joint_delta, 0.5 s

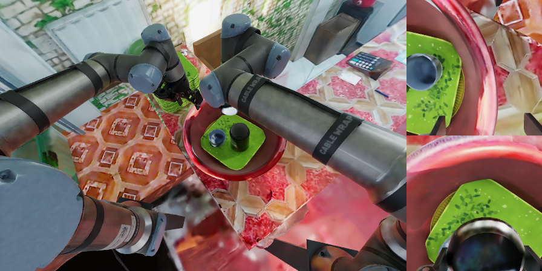R joints -39 -115 -79 -80 94 45, 496 37 392, -9 -1 -100, 9 -100 0, 82. L joints -90 -94 -108 -71 80 195, 481 207 384, -4 -17 -98, 26 95 -17, 87. Camera 72 3 962, 43 18 -88, 20 -97 -10

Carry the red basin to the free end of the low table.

R499446409644500500460 L500500500500500500501
